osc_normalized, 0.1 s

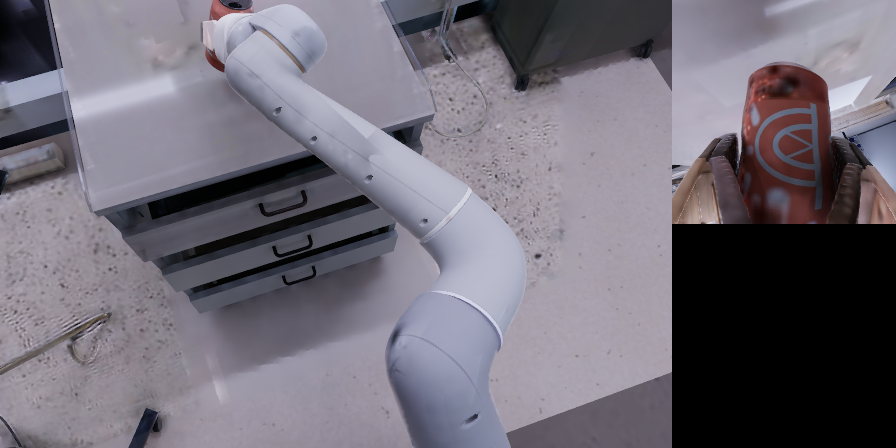R 873 -69 112, 77 10 -63, 15 93 33, 66. Camera 244 3 829, 34 -14 -93, -38 -93 0

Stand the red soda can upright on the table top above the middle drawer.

[0.058, 0.009, -0.016, -0.100, -0.061, 0.095, 0.28]
